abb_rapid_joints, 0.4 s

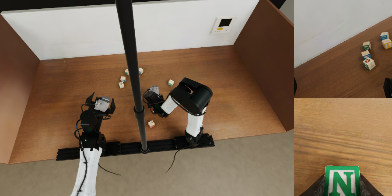R joints 43 101 26 33 32 23, 314 -68 26, 81 4 -59, 9 -99 6, 30. L joints -5 0 1 -6 5 27, 239 215 183, 98 -16 -9, -19 -88 -43, 100. Camera -196 8 865, 51 -3 -86, -9 -100 -1
T_ROB_R: MoveAbsJ [43.4,101.3,26.1,32.6,32.5,22.9], vmax, fine, tool0;
T_ROB_R: g_MoveTo 30.1;
T_ROB_L: MoveAbsJ [-5.4,0.4,1.1,-6.0,4.6,27.0], vmax, fine, tool0;
T_ROB_L: g_MoveTo 100.2;

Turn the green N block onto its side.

T_ROB_R: MoveAbsJ [39.6,95.5,53.0,-21.7,15.6,44.4], vmax, fine, tool0;
T_ROB_R: g_MoveTo 18.8;
